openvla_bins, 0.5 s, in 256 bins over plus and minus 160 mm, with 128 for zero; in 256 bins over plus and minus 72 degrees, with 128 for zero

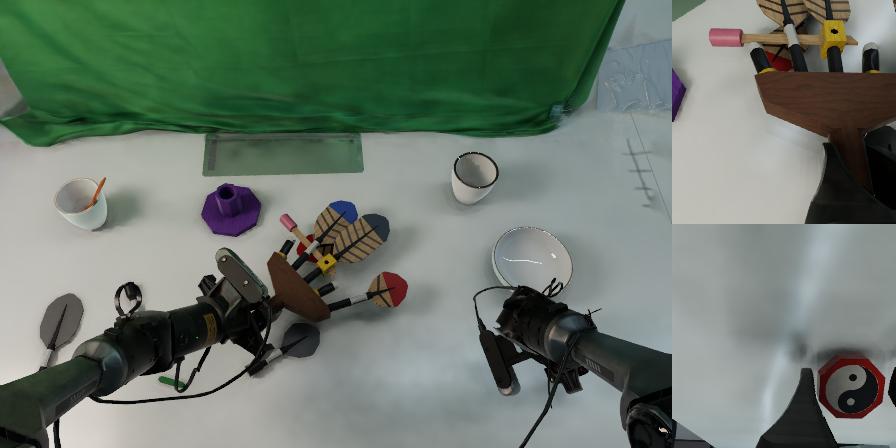R 335 186 826, 51 34 79, -23 -83 50, 54. L -101 124 817, 52 -3 85, 66 65 -37, 22. Camera 824, 2 -51 -86

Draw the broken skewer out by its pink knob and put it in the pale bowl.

84 104 89 144 119 150 140 128 128 128 128 128 128 0
